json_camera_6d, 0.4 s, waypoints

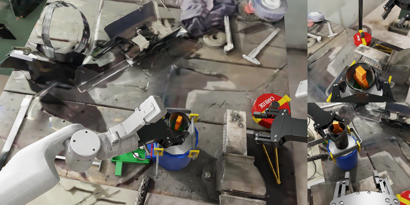R 247 53 658, -73 -7 68, 46 -79 41, 48. L 60 59 711, 81 -17 55, 45 79 -41, 56. Camera 879, 0 -46 -89
{"right": {"position": [0.247, 0.053, 0.658], "rotation": [-0.506, -0.612, -0.608, 0.455, -0.788, 0.414], "gripper": 0.048}, "left": {"position": [0.060, 0.059, 0.711], "rotation": [0.366, -0.586, -0.723, 0.451, 0.791, -0.414], "gripper": 0.056}}

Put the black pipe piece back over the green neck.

{"right": {"position": [0.247, 0.053, 0.658], "rotation": [-0.507, -0.612, -0.608, 0.453, -0.788, 0.416], "gripper": 0.048}, "left": {"position": [0.062, 0.061, 0.714], "rotation": [0.367, -0.588, -0.720, 0.450, 0.790, -0.416], "gripper": 0.015}}
